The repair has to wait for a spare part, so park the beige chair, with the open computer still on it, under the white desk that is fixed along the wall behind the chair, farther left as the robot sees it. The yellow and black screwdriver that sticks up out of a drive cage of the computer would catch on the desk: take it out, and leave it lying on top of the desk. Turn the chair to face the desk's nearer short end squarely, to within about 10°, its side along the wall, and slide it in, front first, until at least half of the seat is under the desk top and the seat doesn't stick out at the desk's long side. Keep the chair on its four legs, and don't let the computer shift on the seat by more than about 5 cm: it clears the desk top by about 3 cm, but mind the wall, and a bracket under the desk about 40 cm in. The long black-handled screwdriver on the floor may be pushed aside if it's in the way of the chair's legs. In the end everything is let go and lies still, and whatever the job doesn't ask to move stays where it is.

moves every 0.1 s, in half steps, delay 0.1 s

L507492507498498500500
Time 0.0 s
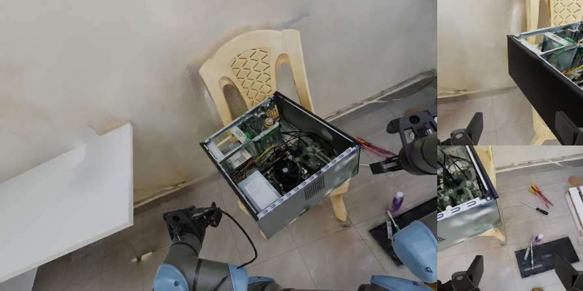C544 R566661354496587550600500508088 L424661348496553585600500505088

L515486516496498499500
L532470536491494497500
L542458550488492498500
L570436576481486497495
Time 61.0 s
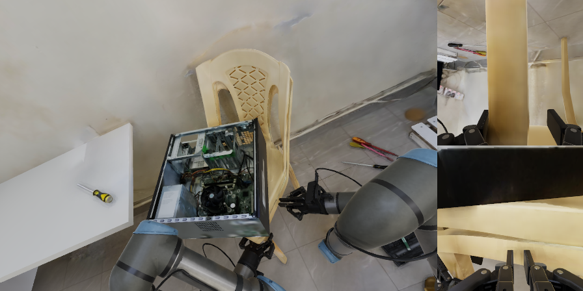C544 R480725372409528532534500594016 L455756358544528586410510543072

R517502506 L514500502
R513500508 L510500500
R509502503 L508498501
hold
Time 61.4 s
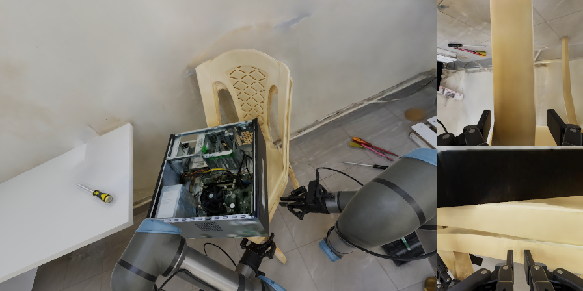C544 R481725372409528532533500594016 L457756358544528586410509543071

hold
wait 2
L498500500
R500500500 L496500501
L494500503
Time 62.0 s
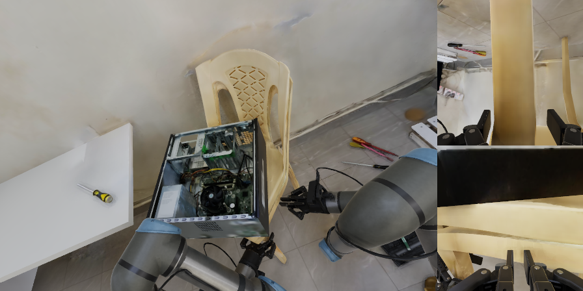C544 R481725372409528532533500594016 L457756358544528586410509543071

L494502503
L494502503
R498500500 L494502503
L492500501
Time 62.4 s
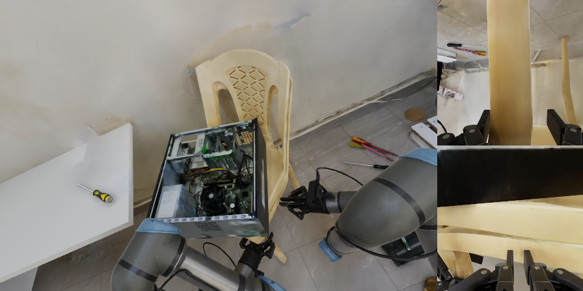C544 R481725372409528532533500594016 L456756358544528586410509543071

R496500499 L492500501
R494500499 L492500499
R491500497 L490502500
R491500497 L486502500
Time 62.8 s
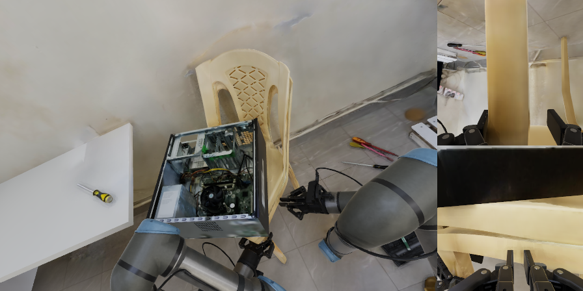C544 R481725372409528532533500594016 L455756358544528585410509543072

R491500495 L484502500
R491500495 L482502501500498500500
R491500495500502500500 L480502501
R500500500500500500500 L500500500500500500500
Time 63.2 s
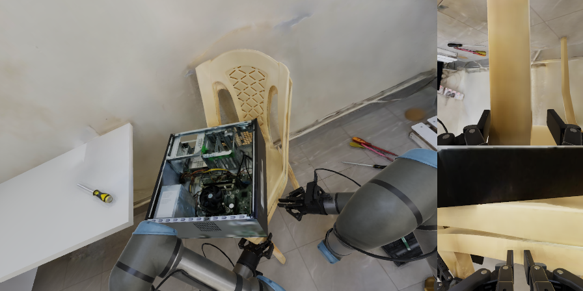C544 R479725371409528532533500594016 L455756358544528585410510543071

R500500500 L500500500
L520500501
L514500502
L508500501
